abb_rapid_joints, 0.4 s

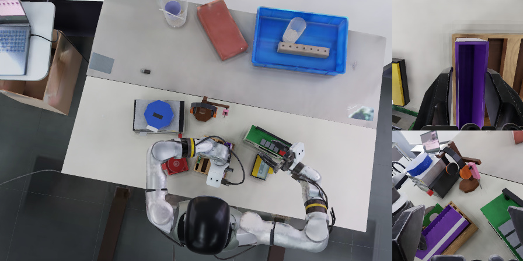R joints -59 -110 84 -12 110 -2 52, 268 -181 183, 51 81 -30, 65 -59 -49, 77. L joints -94 27 -86 1 -7 -25 -70, 183 -40 81, -22 -14 -96, 15 97 -18, 24. Camera 106 41 1333, 16 2 -99, 14 -99 0
T_ROB_R: MoveAbsJ [-59.2,-109.5,84.1,-11.6,109.7,-2.4,51.9], vmax, fine, tool0;
T_ROB_R: g_MoveTo 77.3;
T_ROB_L: MoveAbsJ [-94.3,27.3,-86.0,1.4,-6.9,-24.9,-70.3], vmax, fine, tool0;
T_ROB_L: g_MoveTo 24.0;

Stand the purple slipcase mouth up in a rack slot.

T_ROB_R: g_MoveTo 78.6;
T_ROB_L: MoveAbsJ [-95.7,18.3,-88.4,11.1,-9.5,-24.9,-76.3], vmax, fine, tool0;
T_ROB_L: g_MoveTo 17.2;
